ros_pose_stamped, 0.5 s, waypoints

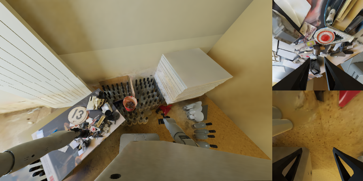R 323 -319 -153, 0 1 -100, 0 -100 -1, 89. L 180 570 70, 0 2 -100, -7 -100 -2, 38. Base. Camera 162 62 1002, 51 -1 -86, -1 -100 1
right_pose: {position: {x: 0.3232, y: -0.3191, z: -0.1530}, orientation: {x: -1.000, y: 0.000, z: 0.000, w: 0.003}}
right_gripper: {position: 0.0894}
left_pose: {position: {x: 0.1801, y: 0.5699, z: 0.0703}, orientation: {x: -0.999, y: 0.033, z: 0.002, w: 0.008}}
left_gripper: {position: 0.0383}
base: {forward: 0.0000, left: 0.0000, turn_left: 0.000}

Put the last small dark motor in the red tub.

right_pose: {position: {x: 0.3232, y: -0.3188, z: -0.1528}, orientation: {x: -1.000, y: 0.000, z: 0.000, w: 0.003}}
left_pose: {position: {x: 0.1735, y: 0.5753, z: 0.0513}, orientation: {x: -0.998, y: 0.061, z: 0.005, w: 0.006}}
left_gripper: {position: 0.0395}
